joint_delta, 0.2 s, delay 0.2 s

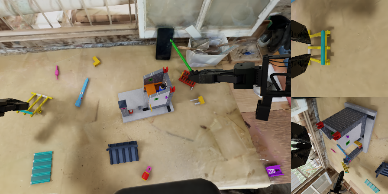R joints -76 -83 58 -115 57 -53 -10, 424 -155 266, 32 82 -48, -60 57 56, 9. L joints -56 89 -52 -97 -113 -60 24, 456 515 67, 43 -15 -89, 33 94 1, 23. Camera 164 16 718, 40 -3 -91, -7 -100 0

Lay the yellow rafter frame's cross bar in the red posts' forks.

R500500500500500500500491 L504493497504497505499501
